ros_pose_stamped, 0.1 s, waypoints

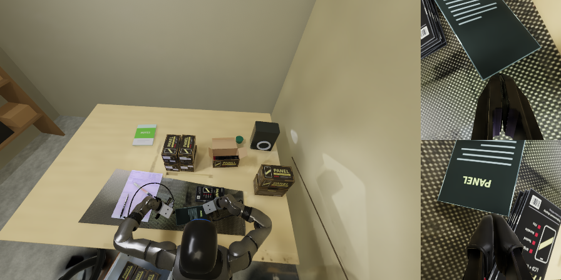R 248 -15 65, 2 59 -80, 86 39 32, 0. L 219 173 65, -1 -59 -81, -86 41 -29, 0. Camera -72 -17 1042, 64 0 -77, 2 -100 2
right_pose: {position: {x: 0.2481, y: -0.0151, z: 0.0647}, orientation: {x: -0.476, y: -0.822, z: -0.277, w: 0.145}}
right_gripper: {position: 0.0000}
left_pose: {position: {x: 0.2192, y: 0.1727, z: 0.0649}, orientation: {x: 0.472, y: -0.825, z: 0.269, w: 0.158}}
left_gripper: {position: 0.0000}

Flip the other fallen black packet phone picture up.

right_pose: {position: {x: 0.2434, y: -0.0256, z: 0.0805}, orientation: {x: -0.362, y: -0.860, z: -0.345, w: 0.101}}
left_pose: {position: {x: 0.2298, y: 0.1445, z: 0.0816}, orientation: {x: 0.345, y: -0.871, z: 0.333, w: 0.107}}
